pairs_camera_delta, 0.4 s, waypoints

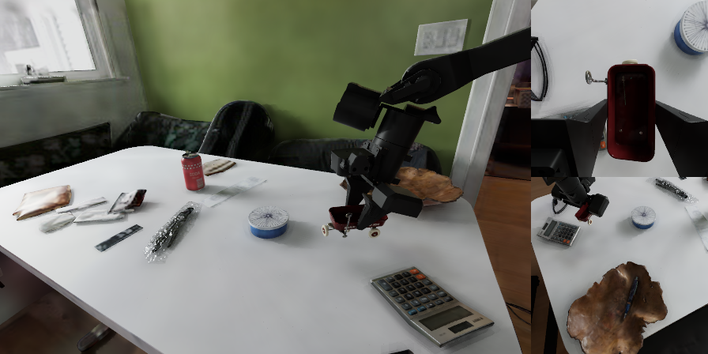R 166 72 469, -29 89 35, -11 -39 91, 47. Camera 378, -5 -92 -40

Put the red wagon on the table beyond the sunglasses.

position x=-99 y=+71 z=-90 rotation rx=-0.6 ry=-4.0 rz=-1.3 grip=-5
